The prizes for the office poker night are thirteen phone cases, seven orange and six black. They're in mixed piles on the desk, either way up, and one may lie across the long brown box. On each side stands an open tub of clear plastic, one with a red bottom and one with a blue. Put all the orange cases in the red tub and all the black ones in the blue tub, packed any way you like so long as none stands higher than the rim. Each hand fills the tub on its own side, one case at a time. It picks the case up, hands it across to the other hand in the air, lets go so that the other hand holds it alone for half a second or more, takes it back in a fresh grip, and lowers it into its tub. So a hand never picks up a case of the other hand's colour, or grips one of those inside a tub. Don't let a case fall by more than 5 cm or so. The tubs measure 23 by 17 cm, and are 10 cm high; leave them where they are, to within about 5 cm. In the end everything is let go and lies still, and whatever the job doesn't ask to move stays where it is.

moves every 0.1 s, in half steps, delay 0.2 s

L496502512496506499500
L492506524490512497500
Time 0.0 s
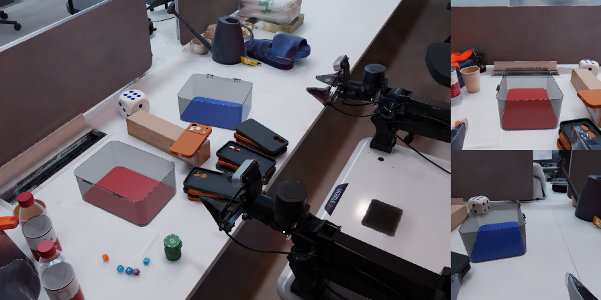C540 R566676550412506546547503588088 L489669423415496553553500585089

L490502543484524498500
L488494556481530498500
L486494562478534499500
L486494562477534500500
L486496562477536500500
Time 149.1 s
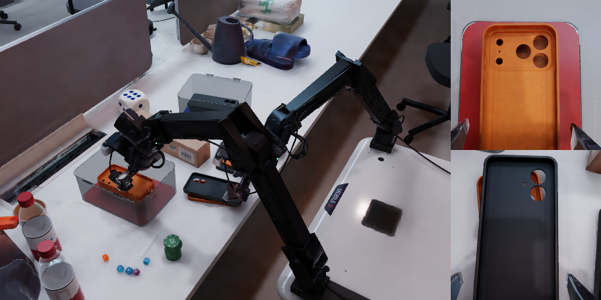C540 R500707461447583517528498596087 L432695462458587525548498588087

L506460492
L506468492
L504476495
L504478495
L504480495
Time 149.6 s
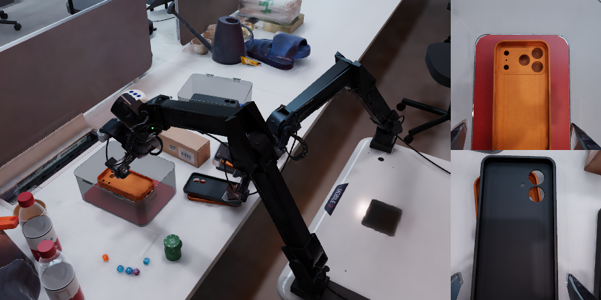C540 R500707461447583518529498596087 L432689461458587525548498588087

L504480495
L504480495
L504478495
L502480497
L502486497
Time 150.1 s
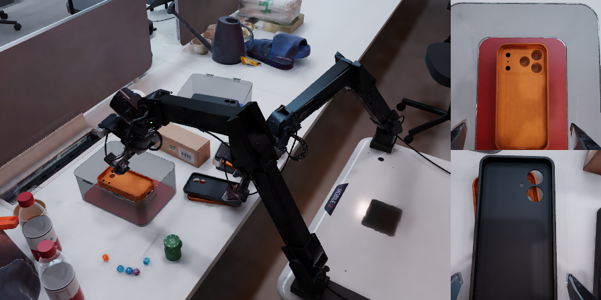C540 R500708461447583518529498596087 L432685461458587525548498588087

L504494495
L504498495
L502498497
L502498497
L502498497
L502498497
L502498497
L502498497
L502498497
L502498497
hold
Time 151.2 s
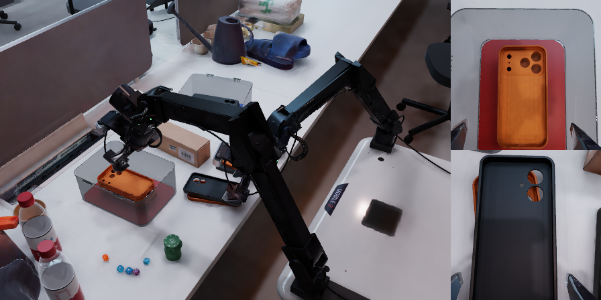C540 R500708461447583518529498596087 L432683461458587525548498588087

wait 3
R501504498500502503500
R501510498
R500512497499502504500
R498512499
R498512499501502506500
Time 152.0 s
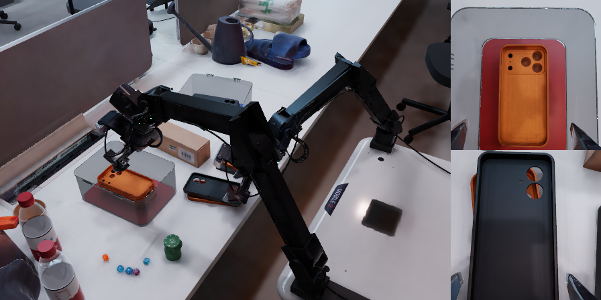C540 R501710461445582519530498595087 L433683461458587524547499588087

R498510499
R498504499
hold
hold
hold
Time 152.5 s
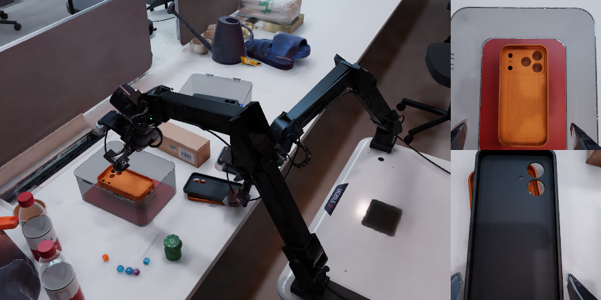C540 R501711461444580520531498595087 L433683461458587524547499588087

R499502502499500502480 L517494508505502494500
R500502500499500502480 L534490515508502489500
R500482500500500500487 L549486524514506481500
R500466500500500500488 L557484530517506478500
R500440503497500500488 L555484526517506478500
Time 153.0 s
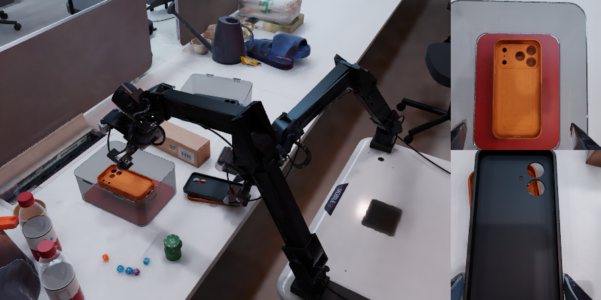C540 R501711461444580520531498595081 L438681463463589528548492587087

R499420504495502504490 L551482526514506481500
R499424504493502502490 L540486520512504484500
R505440526481504506490 L545486524513504482500
R511452548468506509490 L554482528516506479500
R506454555459508514490 L562480531518506476500
